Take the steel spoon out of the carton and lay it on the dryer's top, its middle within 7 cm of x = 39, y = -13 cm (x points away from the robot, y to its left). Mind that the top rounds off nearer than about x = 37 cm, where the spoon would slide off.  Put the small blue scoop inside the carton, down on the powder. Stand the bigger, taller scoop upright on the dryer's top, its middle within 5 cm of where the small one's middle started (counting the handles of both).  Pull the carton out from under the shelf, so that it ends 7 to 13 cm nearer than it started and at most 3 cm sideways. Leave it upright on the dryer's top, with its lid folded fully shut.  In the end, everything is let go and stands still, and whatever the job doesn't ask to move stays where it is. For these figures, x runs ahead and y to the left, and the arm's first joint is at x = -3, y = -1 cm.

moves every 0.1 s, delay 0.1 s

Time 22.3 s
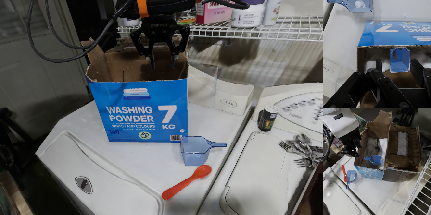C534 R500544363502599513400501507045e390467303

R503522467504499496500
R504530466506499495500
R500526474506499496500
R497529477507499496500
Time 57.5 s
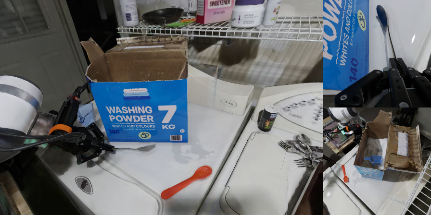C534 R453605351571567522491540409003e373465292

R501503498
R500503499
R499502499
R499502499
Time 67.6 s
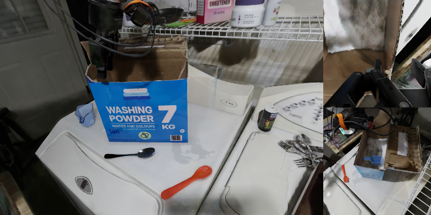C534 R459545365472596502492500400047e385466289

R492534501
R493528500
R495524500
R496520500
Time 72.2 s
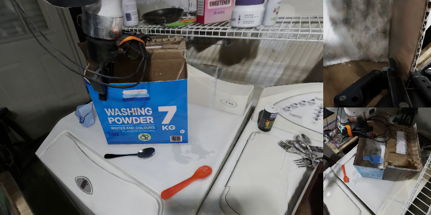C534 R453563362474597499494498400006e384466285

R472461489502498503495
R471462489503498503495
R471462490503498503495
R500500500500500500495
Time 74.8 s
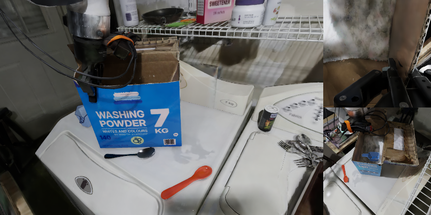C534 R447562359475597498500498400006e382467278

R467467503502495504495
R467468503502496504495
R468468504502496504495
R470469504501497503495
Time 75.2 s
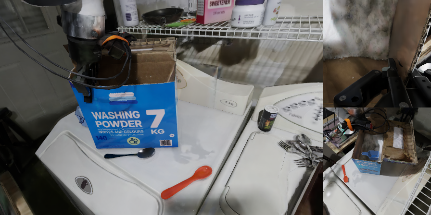C534 R444561359475597498501498400006e381468276

R478476503501497503495
R484483503501497503495
R486485503501497503495
R489488502501498503495
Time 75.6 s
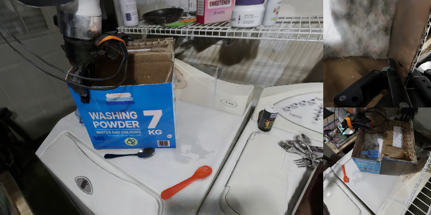C534 R442561359474597498501499400006e380468274

R492491503501498503495
R494493503501499502495
R496495505
R497497504501500502495
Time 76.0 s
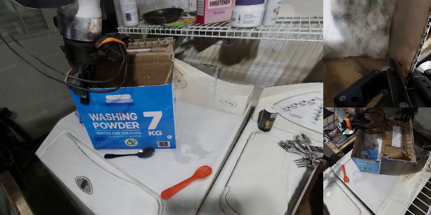C534 R442562358474596499500499400006e380468274

R499499504
R501502503501501502495
R501503503
R501503503
R501503503
R501503503
R501503503
R501503503
R501503503
R501503503
R501503503
R501499503
R501495503
R501491502
R500487502
R498483500
R496479499500499501495
R494475497500498501495
R491471494500497501495
R488467492500496501495
R486464490500495501495
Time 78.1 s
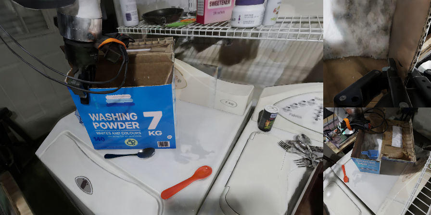C534 R442562358473596500499500400006e380468273

R483464489500495502495
R481464490501494502495
R479465490501495502495
R478465490501495502495
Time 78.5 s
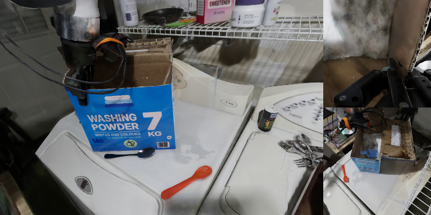C534 R442561355474597499501499400006e380469271

R500500500500500500495
R500500500
hold
hold
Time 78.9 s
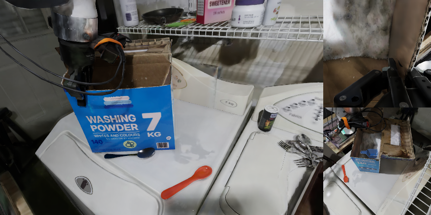C534 R441561355474597499501499400006e379469270

R500496501
R500492501
R499488501
R498484501
R496480500500499501495
R494476500
R491472499
R489468499
R486466499500498502495
R484464498500497502495
R482464498501497502495
R479464497501496502495
R477464497501496503495
R476465497501496503495
R475466497501497503495
R475466497501497503495
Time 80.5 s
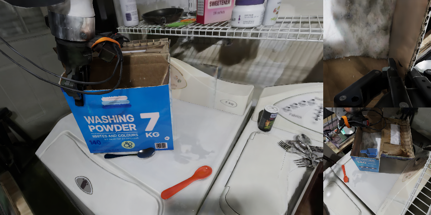C534 R440561354474597498502499400006e378470268

R474466498501497503495
R474467498501497502495
R474467498501498502495
R475468498501498502495
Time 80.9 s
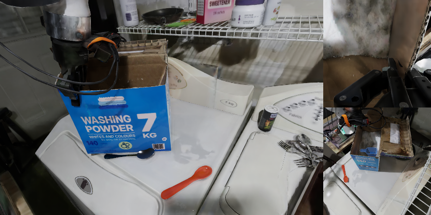C534 R438561354474597498503499400006e378470267

R481475498501498502495
R487481499501497502495
R490483500501497502495
R493486501501499502495
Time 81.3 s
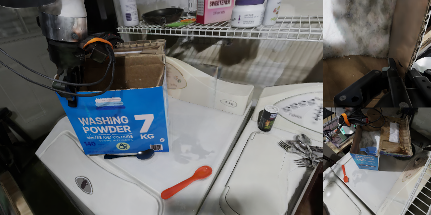C534 R436561353474597498502499400006e377471265

R495489502
R496491503501500502495
R498493503501501502495
R500496503
R501498503501503502495
R503501503501503502495
R503501502501503502495
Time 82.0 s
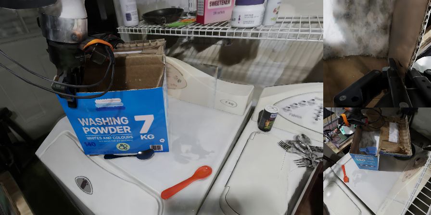C534 R436561353473596499501499400006e377471265

R503501502
R503501503
R503501503
R503501503
R503501503
R503501503
R503501503
R503501503
R503501503500502501531
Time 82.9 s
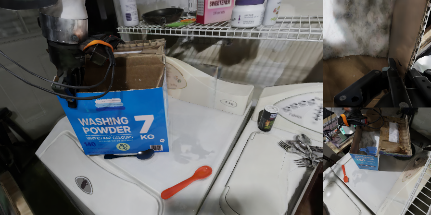C534 R436561353473596500500500400006e377471265

R503501503500502501531
R503501503500502501529
R501500503500501501520
R499499503500500501511
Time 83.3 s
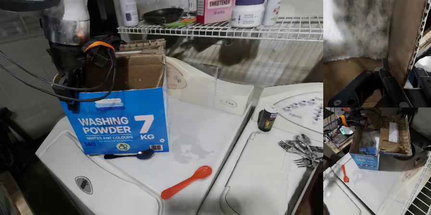C534 R437562352473596500499500400029e377471265

R498498504
R498497504
R499497503
R500497502
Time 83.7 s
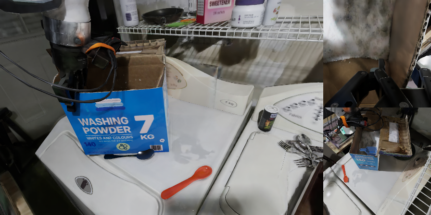C534 R437562353472596500498500400036e377470266

R500497502
R500498501
hold
hold
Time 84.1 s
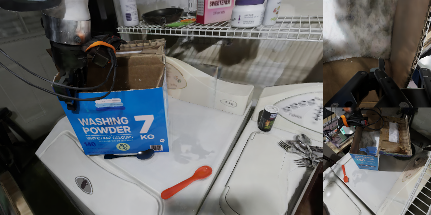C534 R437561354472596501498500400036e377470266

R506477499
R513453499
R523445501499504499510
R529447503499508499510
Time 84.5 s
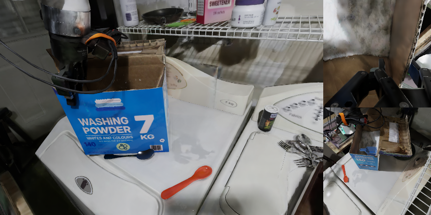C534 R439555354472596501498500400037e377470267

R531464505497516498509
R531480505495522498500
R533493505494525498500
R535499505493527499500
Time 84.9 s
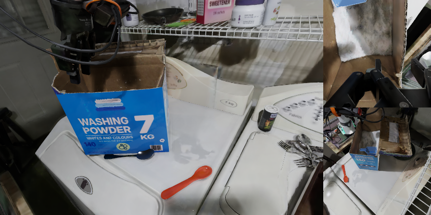C534 R447543356476597504484500401047e378469270

R537501506494528498500
R540502508495529497500
R541502508495529496500
R541501508495529496500
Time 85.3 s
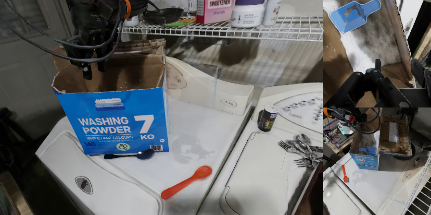C534 R458543359480598505455495411047e380467279

R540500508496529496500
R540500508496530496500
R541500507496530496500
R541500507496530496500
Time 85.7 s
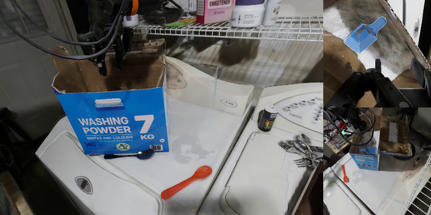C534 R468543362485599506432494427047e382466286

R541500507496529496500
R541500507495529496500
R542500507495529496500
R542500507495529496500
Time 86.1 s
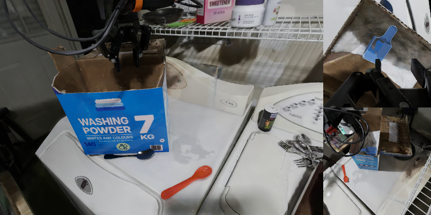C534 R477542364489599506416494446047e385466293

R543500507495529495500
R542500506496529495500
R532499504497521496500
R529500503497521497500
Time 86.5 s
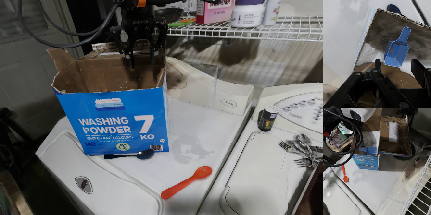C534 R488543367495600504404496472047e389467302

R527500502497521497500
R524499500497519497500
R522502499498515497500
R519504499498512497500
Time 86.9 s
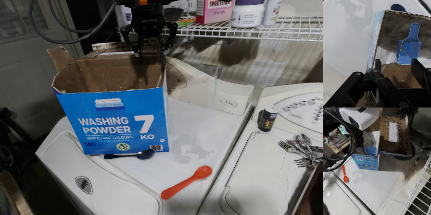C534 R492543369497600502401497487047e391468307

R518505498499510498500
R516505498499509498500
R516504498499508498500
R516504498499507498500
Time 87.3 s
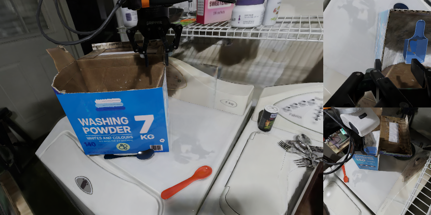C534 R496544370498600501400498495047e392469310

R515504498500507498500
R513502497500506498500
R510501496500504498500
R508499496500503499500
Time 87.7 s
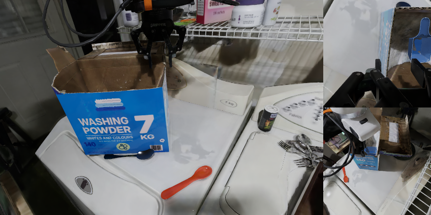C534 R498546370499600500400499499047e394470312

R507499496500503499500
R506498495500503499500
R506499495
R505499495
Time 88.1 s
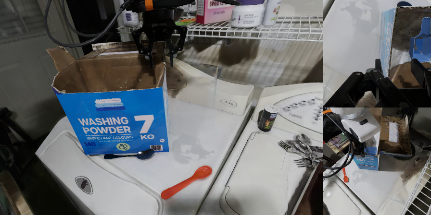C534 R499546370499600500400499501047e394470313

R504499497
R502500499
hold
hold
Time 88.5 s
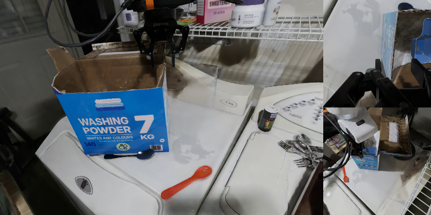C534 R500546369500600500400500502047e394470313

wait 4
R499514500
R499525500
R499533499
R497529499
R495527499
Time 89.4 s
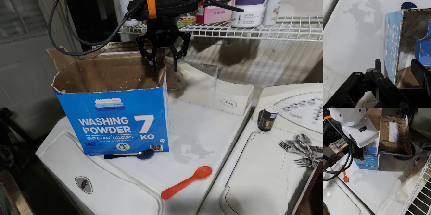C534 R501552369501600499400501502047e395471314

R495522499
R494520499
R494518499
R494517499
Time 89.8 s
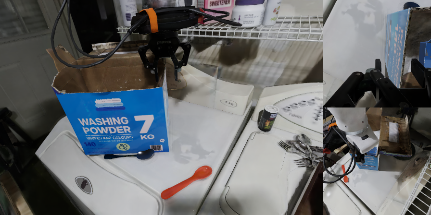C534 R501557369501600498400501503047e395471316

R494515499
R494515499
R494514499
R494514499
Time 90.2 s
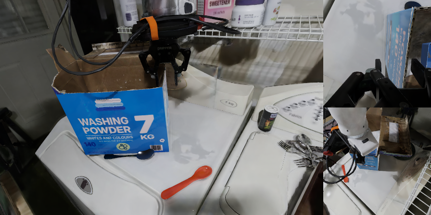C534 R501560369501600499400501503047e396471316

R494510499502498501460
R494508499502498501460
R495505499502498501460
R495504500502498501466
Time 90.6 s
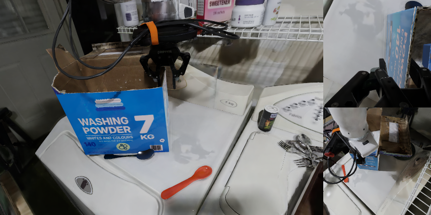C534 R501562369501600499400501503026e396472316

R495504499502498501475
R498503498501498500484
R503503498502498498493
R505503498502498498500
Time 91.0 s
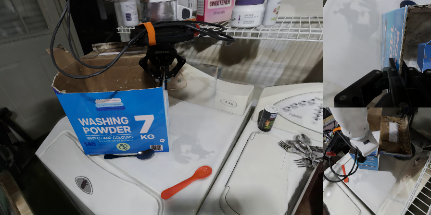C534 R499562370498600499400498503005e395471316

R505503498502498498500
R505503498502498498500
R505503498502498498496
R505503498502498498496
R505503498502498498496
R505503498502498498496
R505503498502498498496
R505503498502498498496
R505503498502498498496
R505503498502498498496
R505503498502498498496
R505503498502498498496
R505503498502498498496
R505503498502498498496
R505499498502498498496
R505495498502498498496
R506491498502498498496
R507487498502498498496
R509483499502498498496
R511479499502498498496
R514475500501498498496
R516471501501498498496
R519470501502498498496
R521469501502498498496
R522469501502498498496
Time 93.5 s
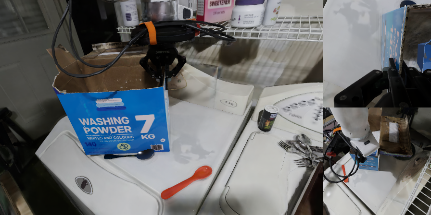C534 R499562370498600498400498504005e396472317

R523470501502497497496
R524470501502497497496
R525470501503498497496
R524470501503498497496
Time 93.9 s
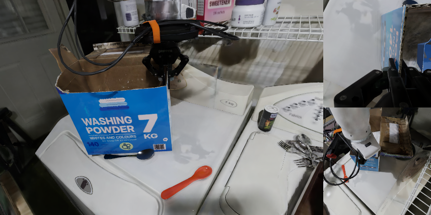C534 R501562371497600497400498503005e397473319

R524470501503498497496
R518477500503498497496
R512482499503498497496
R510483499503498497496
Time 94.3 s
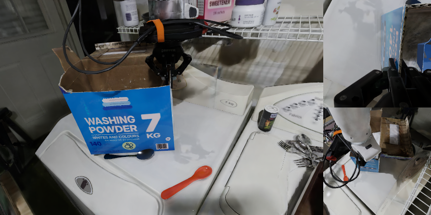C534 R503562371498600497400498503005e398474321

R507487498503498497496
R505489498503498497496
R503491498503498497496
R501494497503498497496
R499496497503498497496
R497498497503498497496
R496500497503498497496
R496500496502498498496
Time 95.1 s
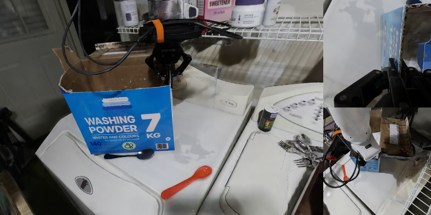C534 R503562371498600498400498503005e398473320

R496500496502498498496
R496500496
R496500496
R496500496
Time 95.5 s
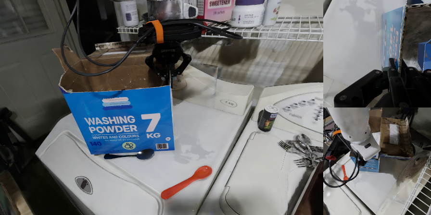C534 R503562371499600499400499503005e398473319

R496500496
R496500496
R496500496
R496500496
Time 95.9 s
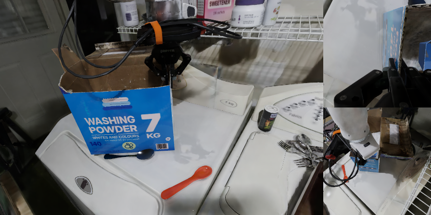C534 R503562371501600500400501502005e397473318

R496500496
R496500496
R495500496
R495500496
